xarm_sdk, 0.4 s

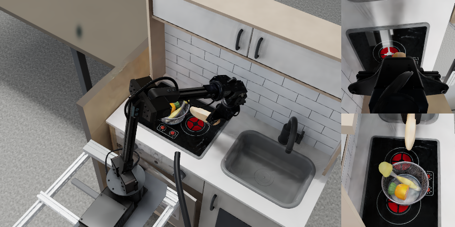R 280 -106 101, -6 32 -94, -99 9 9, 23. Camera -351 -361 1007, 51 32 -80, 53 -85 0
arm.set_servo_cartesian([280.4, -106.1, 101.2, 174.4, 18.5, -96.7])
arm.set_gripper_position(343)

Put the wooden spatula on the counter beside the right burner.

arm.set_servo_cartesian([286.6, -147.2, 66.3, 179.0, 24.8, -95.0])
arm.set_gripper_position(0)
